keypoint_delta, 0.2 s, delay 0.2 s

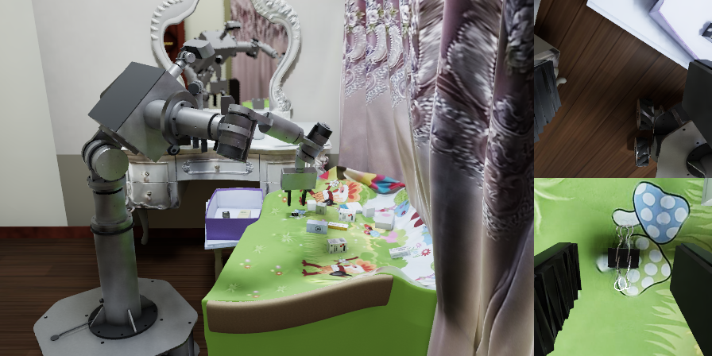R 124 783 1849, -5 97 26, 99 1 13, 52. L -323 640 2182, -1 100 -1, 60 0 -80, 72. Camera 852, 0 34 94, 100 0 0

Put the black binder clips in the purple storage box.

R496510510510504488501502485 L502500498500500500501500500
